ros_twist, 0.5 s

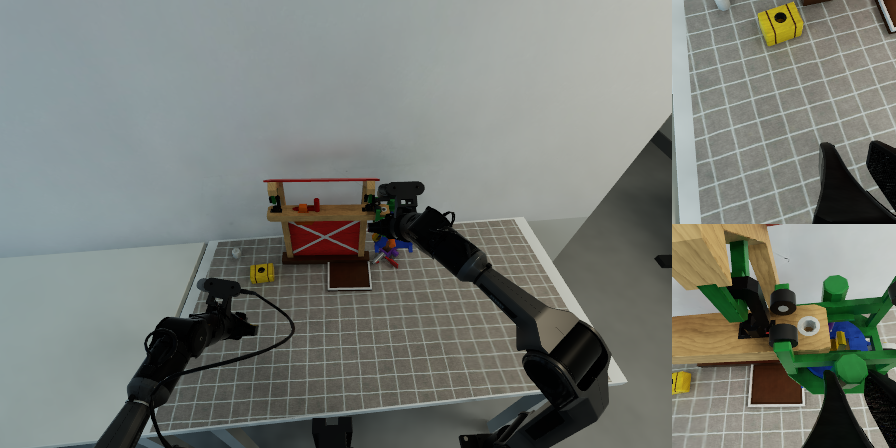R 421 -125 294, 71 -2 -71, -2 -100 0, 17. L 267 248 165, 51 -14 -85, -25 -97 1, 26. Camera -101 43 889, 67 -4 -75, -6 -100 0

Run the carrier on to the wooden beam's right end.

right_twist: {linear: {x: 0.001, y: 0.026, z: 0.003}, angular: {x: 0.00, y: 0.00, z: 0.00}}
right_gripper: {position: 0.000}
left_twist: {linear: {x: 0.000, y: 0.000, z: 0.000}, angular: {x: 0.00, y: 0.00, z: 0.00}}
left_gripper: {position: 0.025}
